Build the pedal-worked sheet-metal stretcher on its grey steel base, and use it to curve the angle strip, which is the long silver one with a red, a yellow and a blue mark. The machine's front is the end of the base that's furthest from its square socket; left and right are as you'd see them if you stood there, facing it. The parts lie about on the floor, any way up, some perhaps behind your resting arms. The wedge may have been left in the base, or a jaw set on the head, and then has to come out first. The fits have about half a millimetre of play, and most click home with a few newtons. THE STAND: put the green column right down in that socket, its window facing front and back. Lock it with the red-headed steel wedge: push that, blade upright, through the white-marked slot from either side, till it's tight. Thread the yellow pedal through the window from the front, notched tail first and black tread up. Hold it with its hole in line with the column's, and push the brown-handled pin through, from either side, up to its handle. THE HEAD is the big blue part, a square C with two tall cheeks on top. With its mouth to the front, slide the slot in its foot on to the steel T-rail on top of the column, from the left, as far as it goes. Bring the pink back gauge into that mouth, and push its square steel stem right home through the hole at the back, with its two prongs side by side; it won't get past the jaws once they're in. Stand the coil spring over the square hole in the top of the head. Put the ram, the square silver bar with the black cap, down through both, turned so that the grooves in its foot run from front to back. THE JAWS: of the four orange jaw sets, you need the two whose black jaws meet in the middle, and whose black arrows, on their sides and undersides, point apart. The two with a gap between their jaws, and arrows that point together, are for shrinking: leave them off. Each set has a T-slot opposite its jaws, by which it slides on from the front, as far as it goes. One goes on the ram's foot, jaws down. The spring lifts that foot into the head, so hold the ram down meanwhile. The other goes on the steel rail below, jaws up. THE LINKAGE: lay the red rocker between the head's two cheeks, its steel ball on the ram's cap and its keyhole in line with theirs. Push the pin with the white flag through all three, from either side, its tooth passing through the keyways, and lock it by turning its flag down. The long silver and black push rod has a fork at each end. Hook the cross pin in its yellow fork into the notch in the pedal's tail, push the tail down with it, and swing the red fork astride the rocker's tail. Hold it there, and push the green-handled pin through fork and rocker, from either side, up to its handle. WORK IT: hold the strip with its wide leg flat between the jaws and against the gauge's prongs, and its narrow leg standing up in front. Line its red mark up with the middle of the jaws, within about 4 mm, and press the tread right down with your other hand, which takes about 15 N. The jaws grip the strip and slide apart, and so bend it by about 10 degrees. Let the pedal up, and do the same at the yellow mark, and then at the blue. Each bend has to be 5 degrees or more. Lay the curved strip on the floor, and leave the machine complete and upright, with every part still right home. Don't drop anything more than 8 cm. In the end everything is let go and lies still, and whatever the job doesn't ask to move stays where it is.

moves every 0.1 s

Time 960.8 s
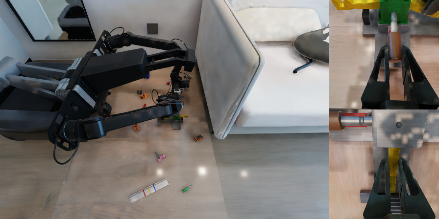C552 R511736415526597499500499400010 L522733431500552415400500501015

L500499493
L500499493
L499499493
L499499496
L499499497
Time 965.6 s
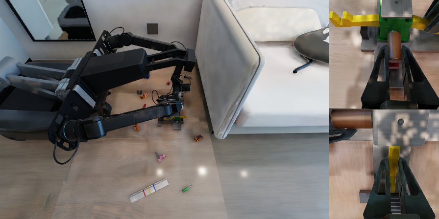C552 R511736414526597498499498400010 L522733423499551414400500501015

R499500502 L498493489496501500490
R499500502 L497493489496501500490
R499500502 L497493489497501500490
R499500502 L497493489497501499490
R499500502 L497492489497501499490
R499500502 L497492489497501500490
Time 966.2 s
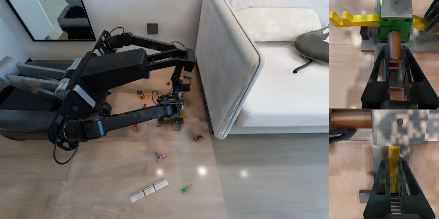C552 R511736414526597498499498400010 L522733423499550414400500501015

R499500502 L498492489497501500490
R499499502 L497493489497501500490
R499499502 L498494491497501499490
R499500502 L498495493
R499500502 L498495494498501500490
R499499502 L498496495
R499500503 L498497497499500500490
R499500502 L499498498
R499499502 L499497497
R499500502 L499497497
R499500502 L499496495
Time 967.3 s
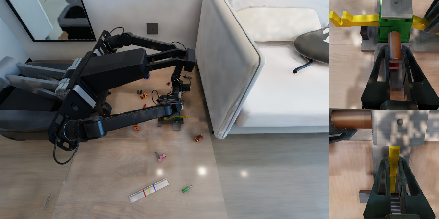C552 R511736414526597498499498400010 L522733423499550414400500501015

R499500502 L498495493
R499500502 L498495492
R499500502 L498495492498501500490
L498494491497501500490
R499500502 L497493490496501500490
L498492490496501500490
L497493490497501500490
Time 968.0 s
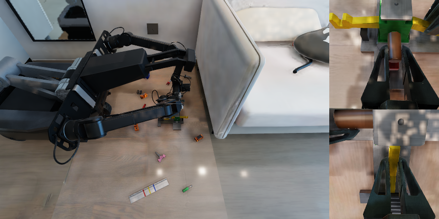C552 R511736414526597498499499400010 L522733423499551414400500501015

L497493490497501500490
L497493490496501500490
L497493490496501500490
L497493490497501500490
L497493490497501500490
L497493490496501500490
L497493490496501500490
R499500502500499499514 L497495494498501500490
R499499502501499499512 L498498497499500501490
R498495500500500500509 L498500501500500502490
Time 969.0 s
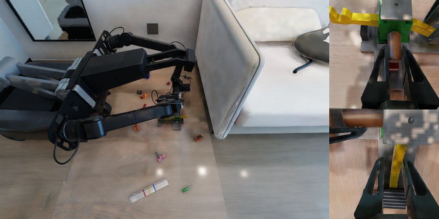C552 R511736416527596501501500400021 L522733423499551414400500501015

R499490496 L499503505
R497482496 L500502504501500501514
R496475495 L500502503501500500512
R497478494 L499500507501500500509
R499484494 L499498511
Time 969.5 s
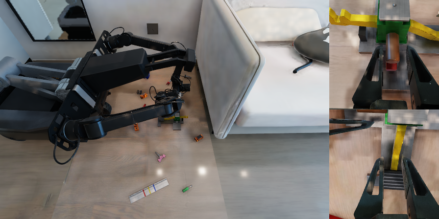C552 R508728416526597501502501400021 L522732423498549413400498502026

R501493493 L500493520
R502498494 L503490527
R503500493498502500500 L503492526503499500500
R502500494498502500500 L502495520503499500500
R503500494498502499500 L500499512
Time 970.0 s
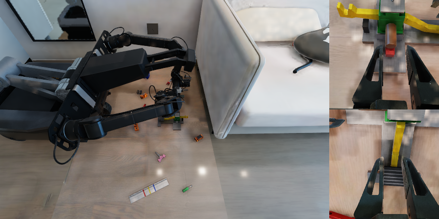C552 R508727416525597501501501400021 L522728430498549413400498501026

R503500494498502499500 L501502509
R502500495 L501503506
R501500496 L501503506
R500500498 L501503506
L501503506
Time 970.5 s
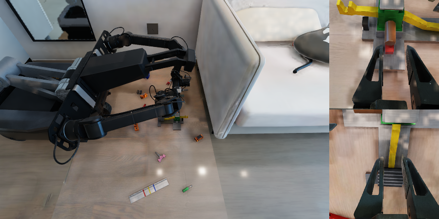C552 R508726415526597500500500400021 L522728431498550413400497501026

L501502504
L501501502
hold
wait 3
L498502509504500501529
L495503518508499503529
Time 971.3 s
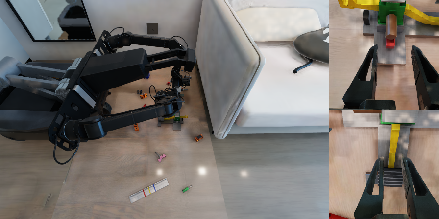C552 R508726415526597500500500400021 L522729433499553415400497500045

L487503538516497507517
L479503553522495511500
L472498563526495513500
L468494564526495513500
L464489562525495512500
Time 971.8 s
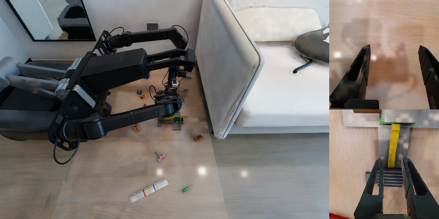C552 R508726415526597500500500400021 L511729460493582443402484488054

L462486560525495511500
L460485559524493513500
L460484558523491513500
L464491555522487513500
L468497550521483514500
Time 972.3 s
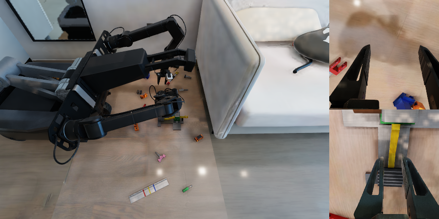C552 R508726415526597500500500400021 L495724489481596478411473463054

L471501549520479514500
L472502550521477513500
L470499551522475512500
L468497549522475512500
L468493546522476511500
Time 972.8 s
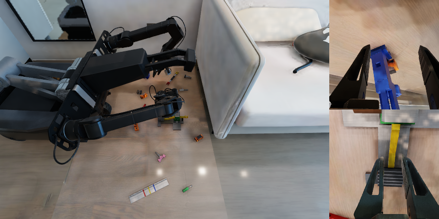C552 R508726415526597500500500400021 L482723513467594502440481422054

L470492544521476510500
L474491536518480508500
L478492529515483506500
L484494518510489504500
L488496512507493503500
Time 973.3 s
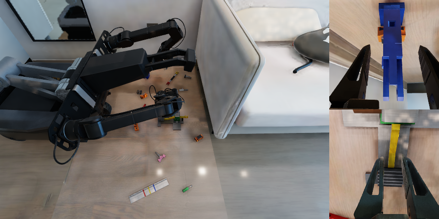C552 R508726415526597500500500400021 L473719527456588515466499406054

L493498505503496502500
L495499501
L497500500
L497501499
L498501499
L498501499
L498501499
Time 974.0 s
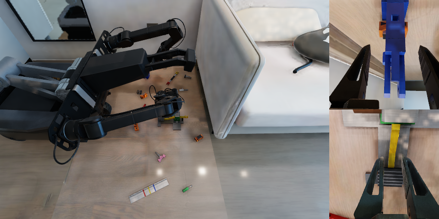C552 R508726415526597500500500400021 L472718529454588516468501405054

hold
hold
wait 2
L498504501
L495508501
L489515502500500501500
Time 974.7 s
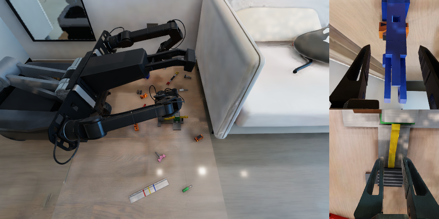C552 R508726415526597500500500400021 L471721529454587516469501405054

L485520502499500502500
L485520502
L489517502
L494512501
L495508501
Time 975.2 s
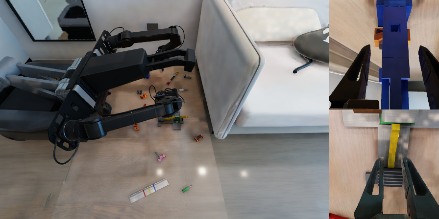C552 R508726415526597500500500400021 L465728530452586515469499405054

L498504500500500500460
L500502500500500500460
L501501499500500500460
L501501499500500500475
L501501499500500500475
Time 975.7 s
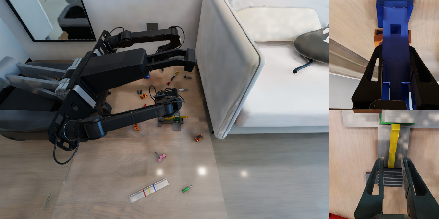C552 R508726415526597500500500400021 L465728530452586515470500405027

L502501499500501499475
hold
hold
hold
hold
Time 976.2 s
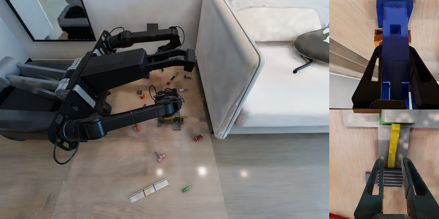C552 R508726415526597500500500400021 L465728530452586516469500405027

R500502492498499501529 L500494499
R500504485497498502529 L500488499
R498508465493497504518 L505479496500498500490
R497510449491496505500 L508470491501497500490
R494509438489495507500 L521480476504492499490
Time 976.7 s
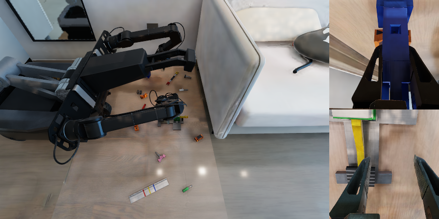C552 R507729401521597491504490401050 L468722527453587515473502404027

R491507434489495508500 L532493460506488498490
R488503434489495508500 L540499446503487496490
R485500433488496509500 L545496445503488495490
R482495438489496509500 L541493444502490497490
R482492441490496509500 L536494442500493498490
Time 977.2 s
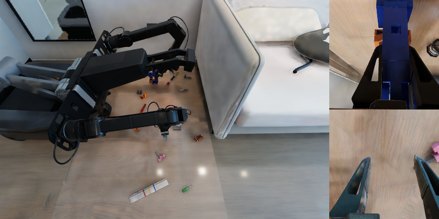C552 R500730371508596474513473405050 L485721503454588512496511401027

R484491452492497508500 L530499439497498501490
R486492460493498506500 L526505437496501504490
R490494475496499504500 L520506434495504505490
R492496483498499503500 L515502432495507505490
R496498493 L512493431494508503490
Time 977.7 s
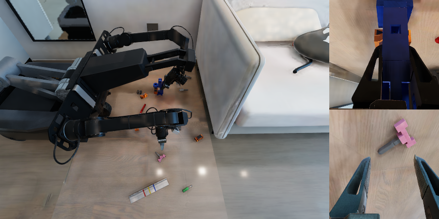C552 R495727356502594466517466407050 L495722472450586510491506401027

R498499497 L510488431494507502490
L507493446495506501490
L504501461496505501490
L501512482498502501490
L499518494
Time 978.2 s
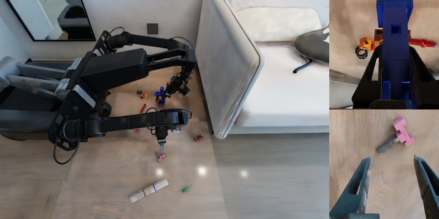C552 R494727356502594466517467407050 L498723451450586508485500401027

L499515501
L501511504
L501503503
hold
L500499501
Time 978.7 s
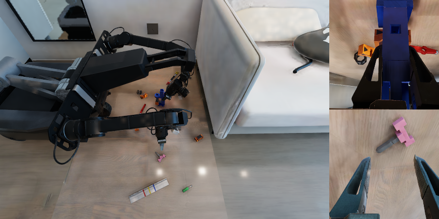C552 R494727356502594466518467407050 L498728452450586508485500401027

L500499501
L499498502
L499498502
L500499502
hold
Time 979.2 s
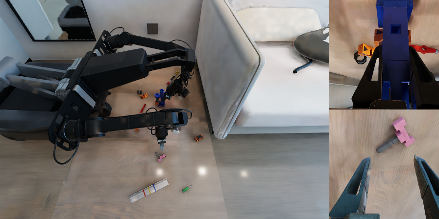C552 R494727356502594466518467407050 L498727452450586508485500401027

hold
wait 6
L501502499
L500504499
L499504499
L499506500
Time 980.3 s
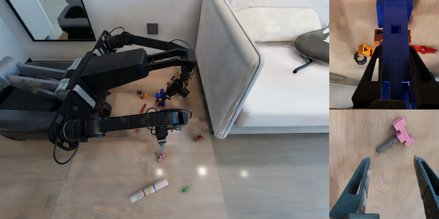C552 R494727356502594466518467407050 L498728452450586507485499401027

L499507499
L499507499
L498504499
L498503499
L500500500
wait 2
L498501500
L498501500500500500520
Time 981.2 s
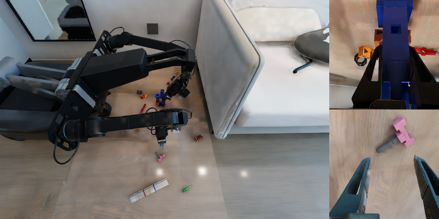C552 R494727356502594466518467407050 L498728452450586507485500401027

L498501500500500500520
L500501500500500500517
hold
hold
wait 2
L503495500
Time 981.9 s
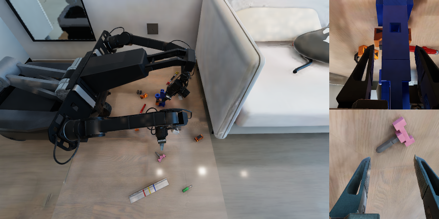C552 R494727356502594466518467407050 L498728452449586507485499401045

L506490499
L512480498
L519472496
L518475495
L514482496
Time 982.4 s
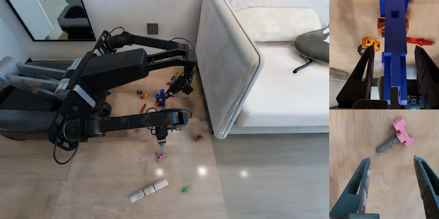C552 R494727356502594466518467407050 L503720451449586508484499401045

L506491498
L502496498
hold
hold
hold
hold
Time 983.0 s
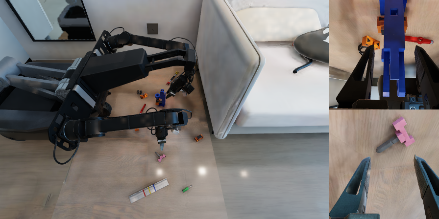C552 R494727356502594466518467407050 L504718451449586507484499401045

hold
hold
L504492501500500498510
L508485502499499497510
L517465505497497493506
L523452509496496489500
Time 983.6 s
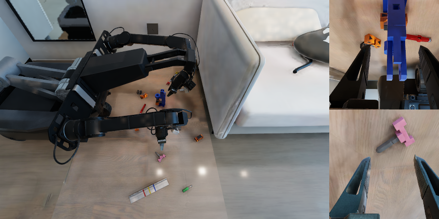C552 R494727356502594466518467407050 L508710452455589505486499401055

L525440515494494487500
L522437520494493486500
L511446524491498489500
L502457524488503491500
L493479516487509496500
